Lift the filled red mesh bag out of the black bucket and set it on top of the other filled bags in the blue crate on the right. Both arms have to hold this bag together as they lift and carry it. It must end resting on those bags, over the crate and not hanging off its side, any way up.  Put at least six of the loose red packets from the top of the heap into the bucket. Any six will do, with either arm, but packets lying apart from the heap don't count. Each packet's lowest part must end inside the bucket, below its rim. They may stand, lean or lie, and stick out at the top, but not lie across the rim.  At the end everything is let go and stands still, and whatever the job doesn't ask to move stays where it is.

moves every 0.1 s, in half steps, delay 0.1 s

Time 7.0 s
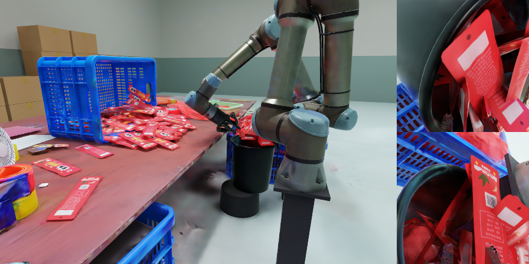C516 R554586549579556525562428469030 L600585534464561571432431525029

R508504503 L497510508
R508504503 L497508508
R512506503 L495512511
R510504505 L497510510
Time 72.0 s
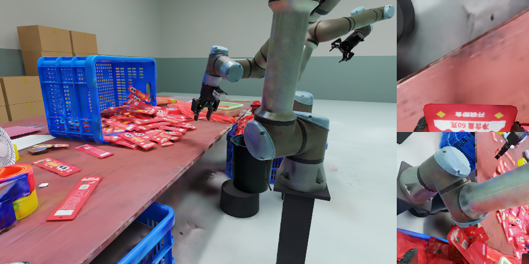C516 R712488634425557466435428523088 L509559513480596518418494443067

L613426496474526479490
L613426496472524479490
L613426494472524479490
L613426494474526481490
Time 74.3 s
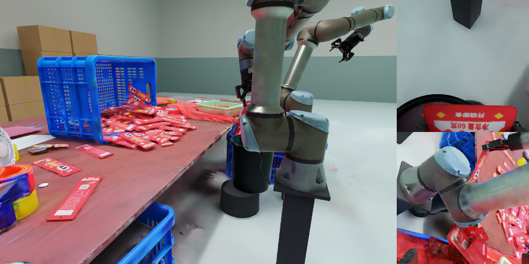C516 R712488634425557466435428523088 L567559530509595471402504481067

L561730551488504503490
L556718526490504503490
L548690503492504503490
L535648492492502503490
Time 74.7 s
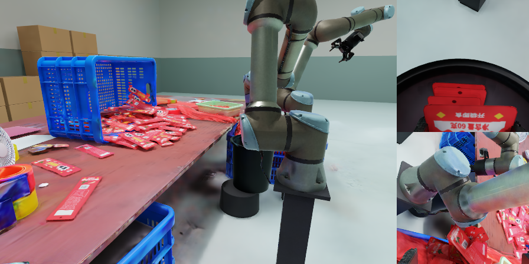C516 R712488634425557466435428523088 L578599537507593465401501484067

L521594490494502501490
L509542493
L502512496
L500502496
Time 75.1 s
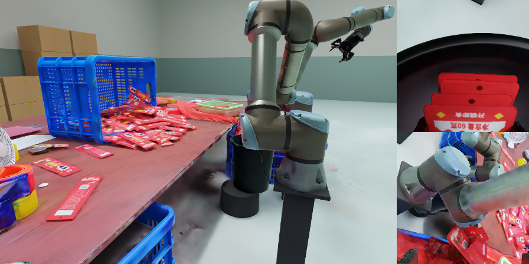C516 R712488634425557466435428523088 L580610536506593463401500485067

hold
hold
L500502498500500500520
L500502498500500500520
L500502500500500500520
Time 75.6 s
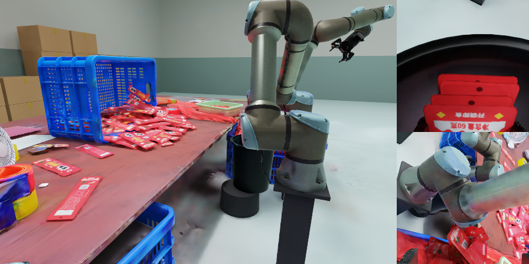C516 R712488634425557466435428523088 L580610536506593463401500485071

L500500500500500502515
hold
hold
hold
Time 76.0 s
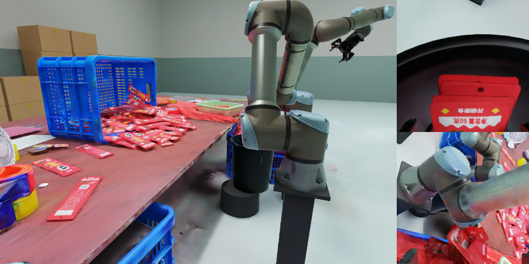C516 R712488634425557466435428523088 L581611536505593463401499485087

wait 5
L493460513502498502500
L485418525504494502500
L468404539511488509500
L453420541516482516500
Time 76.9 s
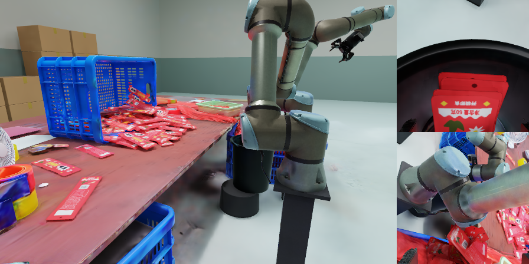C516 R712488634425557466435428523088 L578599540505594465402498482087

L439438546522476522500
L433442547523472525500
L457466529514482516500
L483484512505492507500
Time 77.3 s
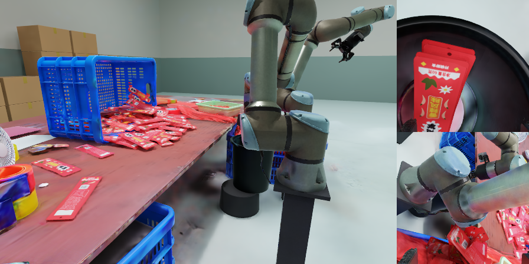C516 R712488634425557466435428523088 L567589547495597478407488466087

L500500500
hold
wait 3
L483502522504496504500
L437504578516486516500
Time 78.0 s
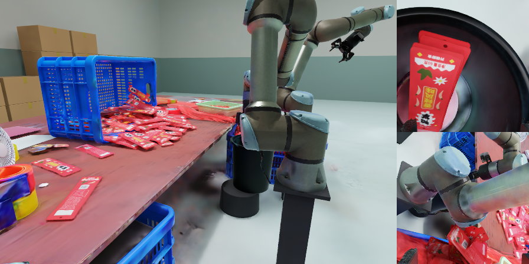C516 R712488634425557466435428523088 L567589548495597478407487466087

L365504648531470533500
L291500703543452549500
L346498640531464533500
L314490639536458538500
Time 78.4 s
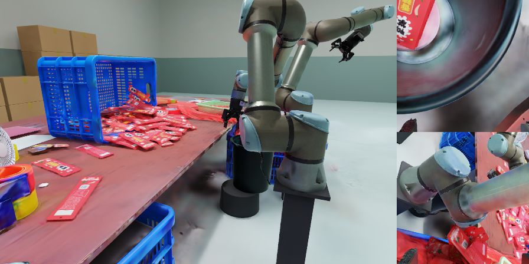C516 R712488634425557466435428523088 L537589578474597496422477441087

L269480642545450545500
L296482623538454540500
L301478587536456538500
L294472566536454538500
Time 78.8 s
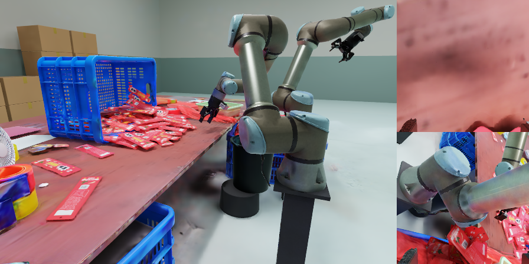C516 R712488634425557466435428523088 L505586598453588507445477419087

L255464566545446545500
L346478528529464527500
L433492509513484513500
L484500500
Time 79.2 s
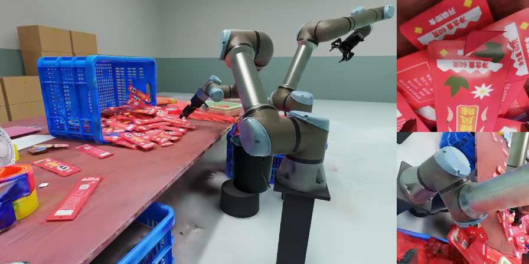C516 R712488634425557466435428523088 L472581606433574510472488405087

hold
hold
hold
L500512500500502498500
L498524498498504498500
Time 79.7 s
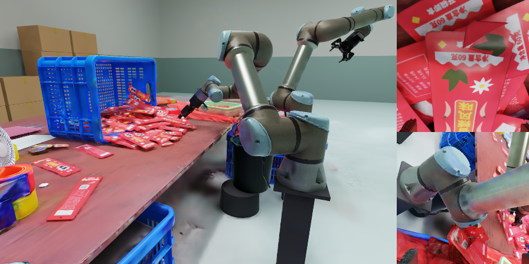C516 R712488634425557466435428523088 L471581606433574510472488405087

L496526498
L494526497498504500500
L494528497500506500500
L496526498
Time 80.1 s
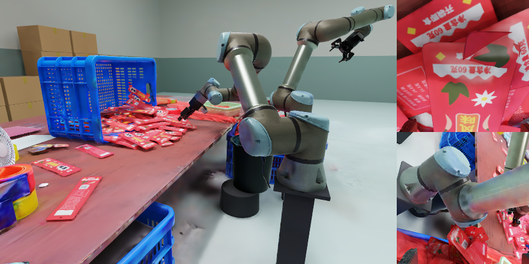C516 R712488634425557466435428523088 L471586606434574512469487406087

L498518498
L500512498
L500510498
L500510498
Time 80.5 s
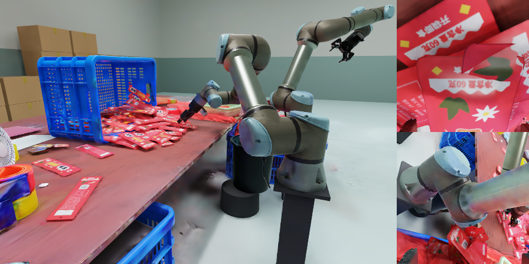C516 R712488634425557466435428523088 L471588606434574512468487406087

L498508500
L498508500
L500504500500500500460
L500502500500500500460
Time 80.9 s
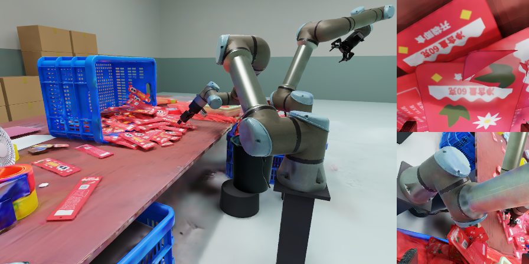C516 R712488634425557466435428523088 L471590606434574512468487406087

L500500498500500500460
L498502498500500500460
L498502496498500500462
L498502496498500500462
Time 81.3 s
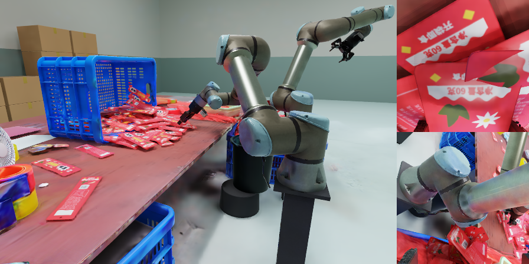C516 R712488634425557466435428523088 L471589606434574513468488406067

L498502496498498500462
L498502496
L498502496
L498502498
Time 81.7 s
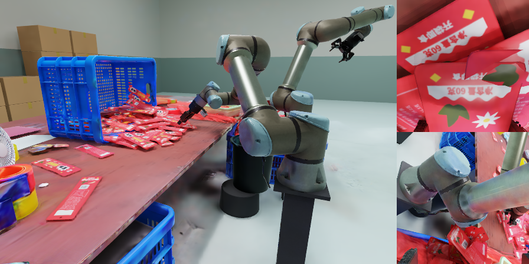C516 R712488634425557466435428523088 L471589606434574512468487406067

L498502498
L505466490498502498490
L512430485496504496490
L534406465491512489490
L550410451488516485490
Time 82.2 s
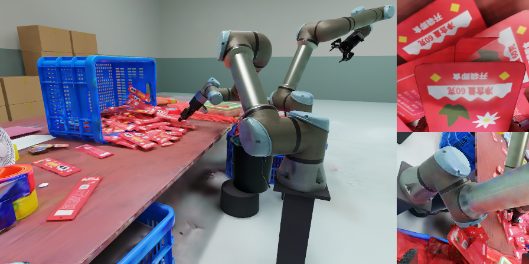C516 R712488634425557466435428523088 L472583604436576512466486407067

L572418433482522480490
L578422430480524478490
L583424424480526478490
L581424422480526478490
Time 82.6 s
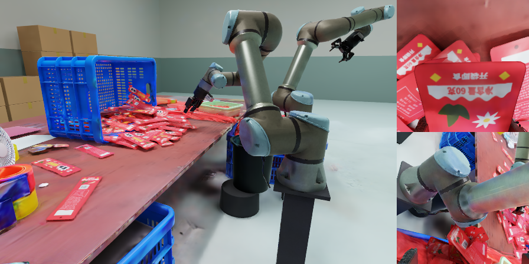C516 R712488634425557466435428523088 L487567591450586510450480416067

L583424422480526478490
L583426422479526476490
L583426422479526476490
L583426422479526476490
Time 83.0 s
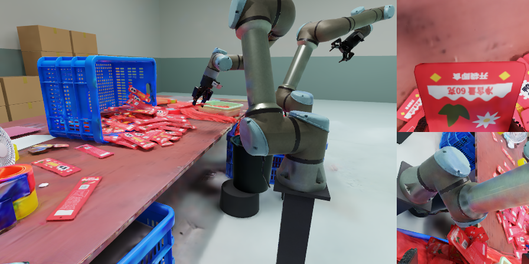C516 R712488634425557466435428523088 L502554577464593505434478428067

L583424422480526478490
L583426422480526478490
L583424422480526478490
L583426422479526476490
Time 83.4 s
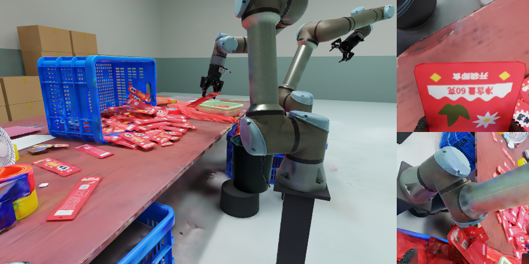C516 R712488634425557466435428523088 L517541562479598496420480444067

L581424422480524476490
L581424422480526478490
L581424422480526478490
L583424422478526478490
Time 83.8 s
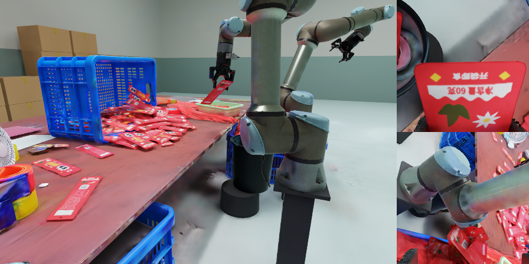C516 R712488634425557466435428523088 L532527548492599485409486460067

L583426422479524476490
L583424420480526476490
L581426420480526476490
L581424420480526478490
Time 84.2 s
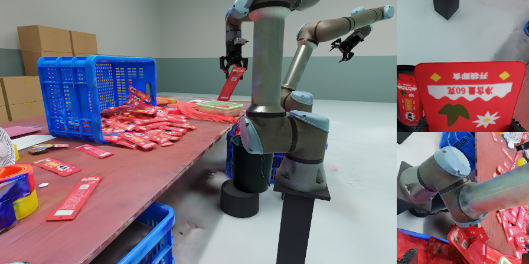C516 R712488634425557466435428523088 L547514533504596472403497477067

L583426422478526478490
L583424422480526478490
L552452451488516485490
L520478478497506494490
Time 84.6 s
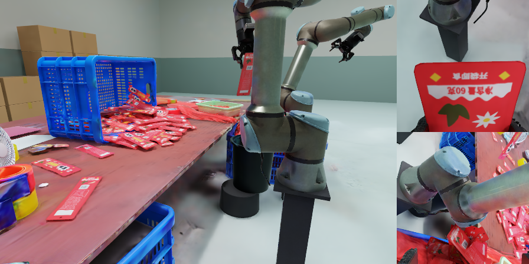C516 R712488634425557466435428523088 L561502520511591459401508492067

hold
hold
hold
hold
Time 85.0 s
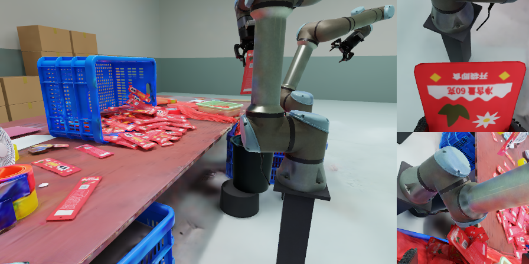C516 R712488634425557466435428523088 L561501520511591459401508491067

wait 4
L501510508
L505538529
L512580560498498502490
L519624585
L526662597498498504490
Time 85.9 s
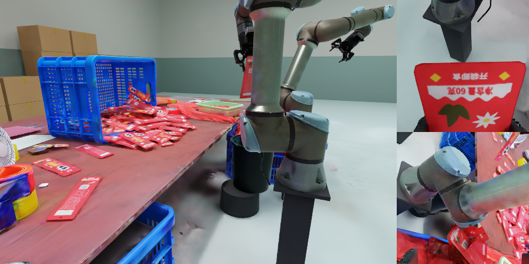C516 R712488634425557466435428523088 L563513529511591459401507490067

L531694600498498504490
L538720593498496504490
L540738579498496504490
L542746557500496504490
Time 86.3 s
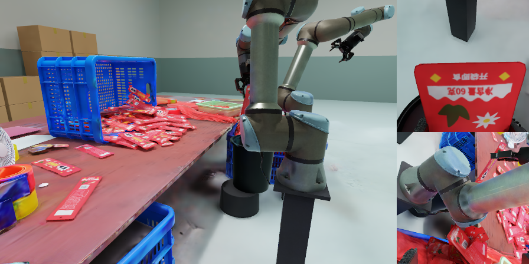C516 R712488634425557466435428523088 L569552546509591459401505488067

L541742535497496506490
L537730512497496506490
L533712495498496504490
L528684481500498504490
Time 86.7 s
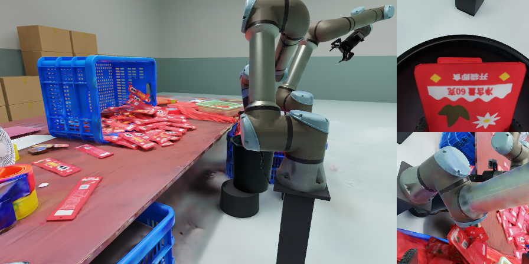C516 R712488634425557466435428523088 L575594550507591458401501486067

L523650474
L517612474498498502490
L510570481
L505532490
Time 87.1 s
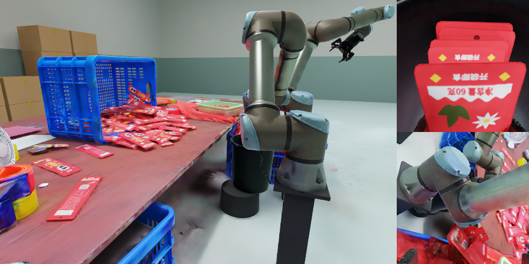C516 R712488634425557466435428523088 L578615546507591458401500485067

L502508496
hold
hold
hold
L502502500500500502520
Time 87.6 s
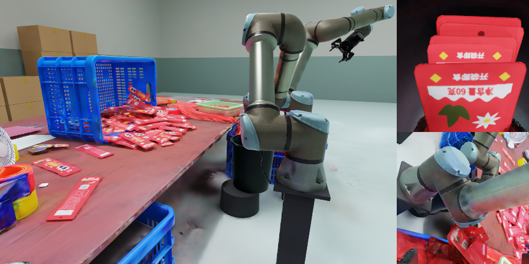C516 R712488634425557466435428523088 L579617546507591458401500484067

L502502500500500500520
L500502500500500500520
L500502500500500500516
hold
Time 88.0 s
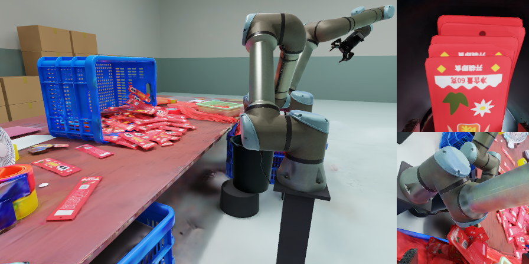C516 R712488634425557466435428523088 L579617546507591458401500484087

hold
hold
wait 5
L489458511502502498500
L478416522506504499500
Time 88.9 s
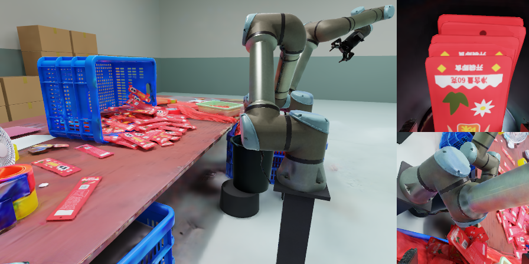C516 R712488634425557466435428523088 L579617546506590458401500485087

L448394531516512498500
L429406528525518497500
L405418524531524495500
L399422523533526495500
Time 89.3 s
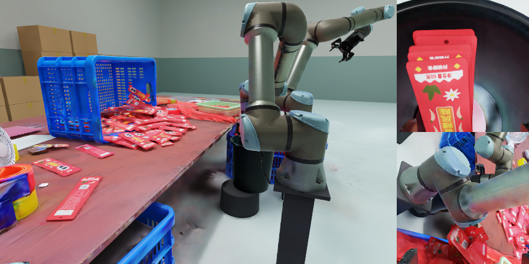C516 R712488634425557466435428523088 L567599551505595469400503495087

L393426521535528496500
L391426520537528494500
L391424520537528494500
L391424520535528494500
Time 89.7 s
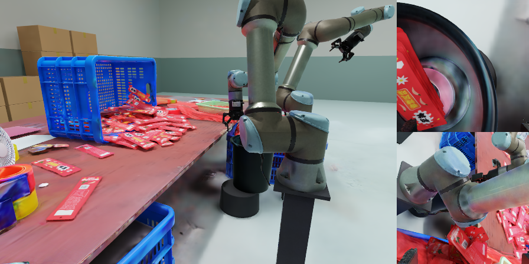C516 R712488634425557466435428523088 L547586555505599491401506514087

L432450513523518496500
L471478507510508499500
L502496502
L502496502
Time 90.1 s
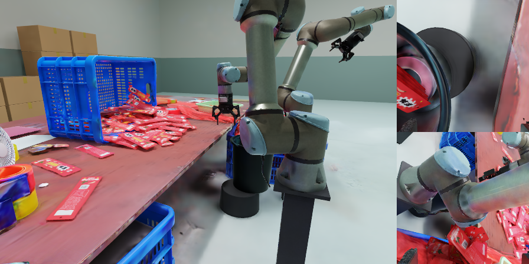C516 R712488634425557466435428523088 L539580556506600500403505522087

hold
L500496502
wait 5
L496498504
L480498518502502496500
L456496537505506492500
L428498555507512489500
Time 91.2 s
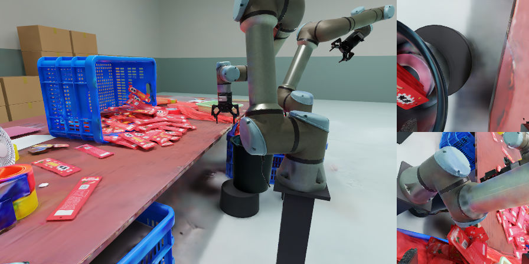C516 R712488634425557466435428523088 L537579558507600501403506523087

L402496566511514487500
L378496571516518486500
L353498573520518484500
L330500566524520486500
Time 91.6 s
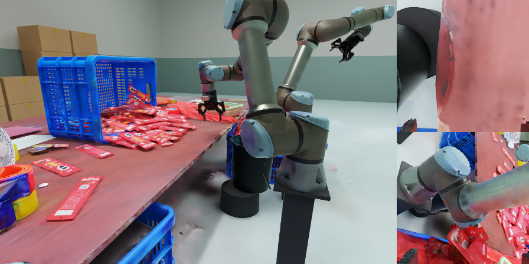C516 R712488634425557466435428523088 L514577572516598510407512535087

L309502556527520489500
L297504538529522493500
L289508519531522495500
L289510499532520497500
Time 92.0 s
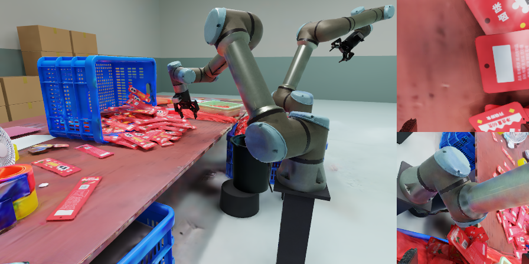C516 R712488634425557466435428523088 L483577581523594523412510547087

L297512482532518501500
L314514470530516503500
L337514462526514505500
L364512459521512506500
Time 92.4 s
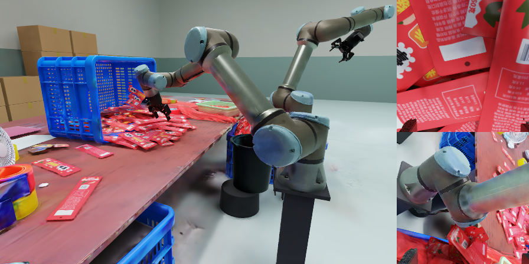C516 R712488634425557466435428523088 L443577577526588541419497558087

L399512463515508506500
L438512475510504503500
L475510489
L494508497
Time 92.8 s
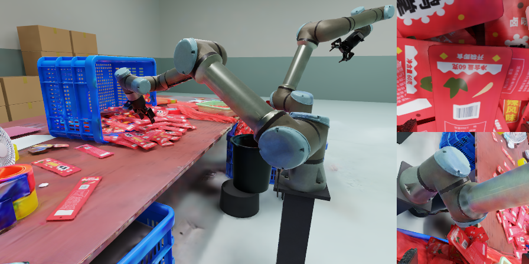C516 R712488634425557466435428523088 L429578572525585546421490561087

L502506498
L502506498
L502506498
hold
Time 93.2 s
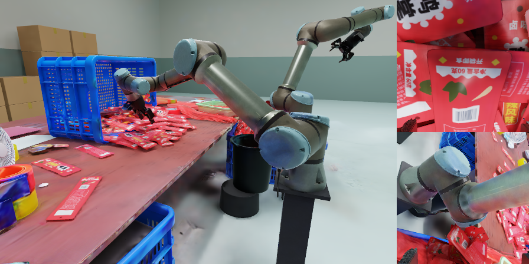C516 R712488634425557466435428523088 L429579572525585546421490561087

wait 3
L498514500
L496526500500502500500
L496526500
L496524500
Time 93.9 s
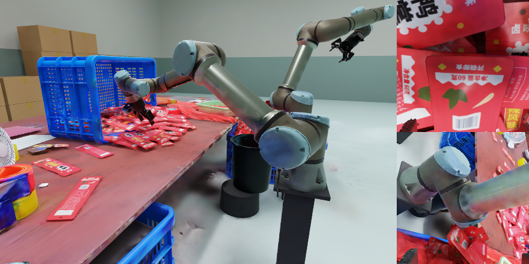C516 R712488634425557466435428523088 L429582572525585546422490561087

L496526500500502500500
L496524498
L498516498
L500508500
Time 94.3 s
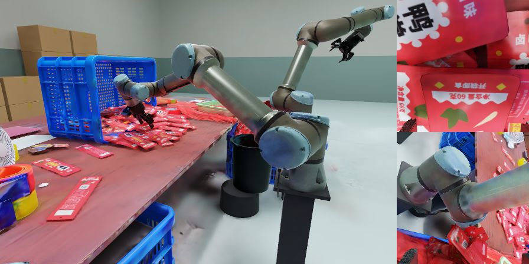C516 R712488634425557466435428523088 L428585572526585546422490562087

L500510500
L500510500
L500508500
L500508500
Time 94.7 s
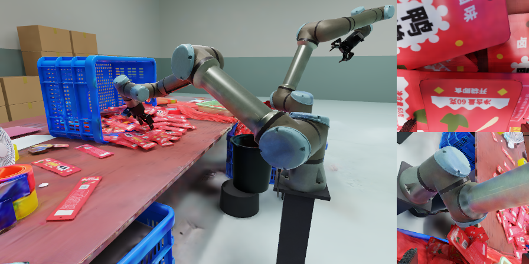C516 R712488634425557466435428523088 L428587572526585546422490562087

L500506500500500500460
L500504500500500500460
L500502500500500500460
L500502500500500500460
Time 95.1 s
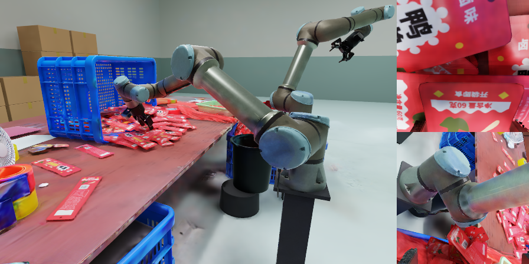C516 R712488634425557466435428523088 L428587572526585546422490562067

L500502500500500500462
L500502500500500500462
L500502500500500500462
hold
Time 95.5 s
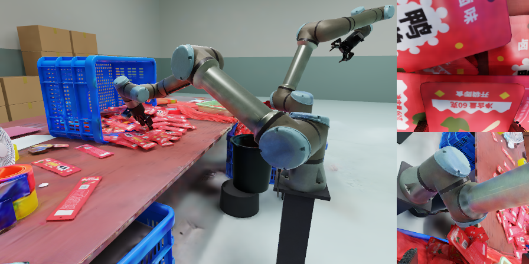C516 R712488634425557466435428523088 L428588572526585546422490562067

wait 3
L509464495498500500490
L515428490496498500490
L539404476492494503490
L554406468487490505490
L577414454483488506490
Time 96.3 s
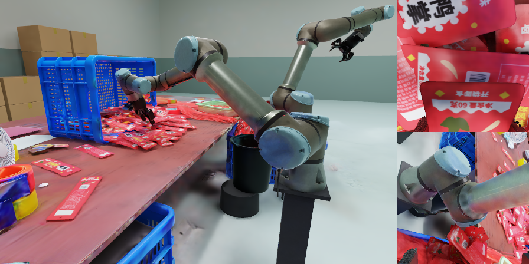C516 R712488634425557466435428523088 L434576568524588542420493560067

L582416451481486504490
L590420445481486506490
L590422445481486506490
L593422444479486506490
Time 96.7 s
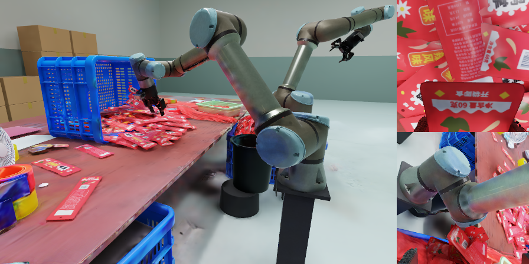C516 R712488634425557466435428523088 L450563558518593532416498554067

L590422445479486506490
L590422445479484506490
L591422443481486506490
L591422443481484504490
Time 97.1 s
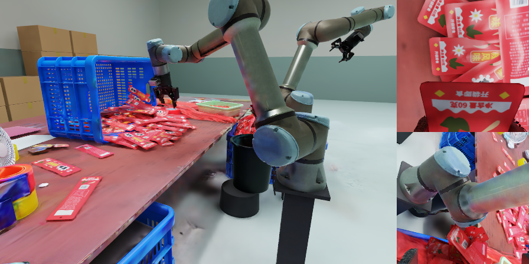C516 R712488634425557466435428523088 L467550547513597521411502545067

L591424443481486504490
L593424444479484506490
L593424444479486506490
L593424444479486506490
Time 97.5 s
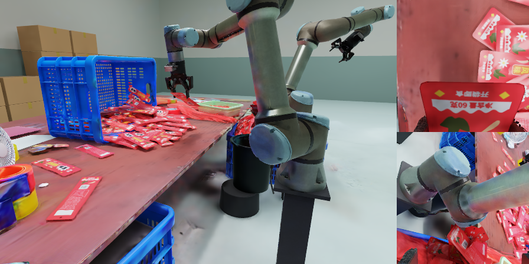C516 R712488634425557466435428523088 L484537537508599508407505536067

L591424443481486506490
L593424442481486506490
L593424442481484506490
L593426442479486504490
